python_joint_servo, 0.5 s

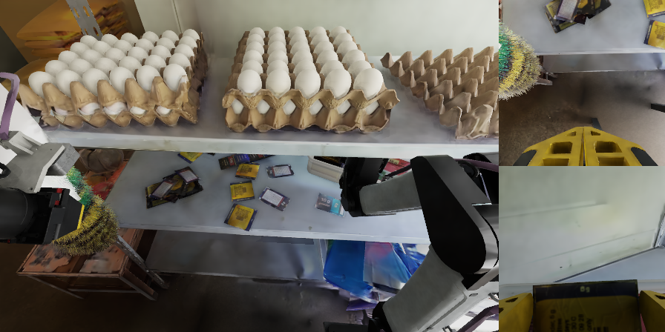R joints 6 99 37 56 32 3, 429 -370 164, 78 -62 -10, -62 -78 1, 72. L joints 30 66 90 -89 14 27, 215 265 302, 46 -10 -88, -21 -98 0, 0. Camera -4 5 598, 68 -6 -73, -14 -99 -4
right.servo_j([0.108, 1.733, 0.639, 0.973, 0.560, 0.057])
right.gripper.move(0.072)
left.servo_j([0.527, 1.161, 1.577, -1.550, 0.238, 0.471])
left.gripper.move(0.000)

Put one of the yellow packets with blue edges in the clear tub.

right.servo_j([0.076, 1.823, 0.685, 0.833, 0.515, 0.141])
right.gripper.move(0.067)
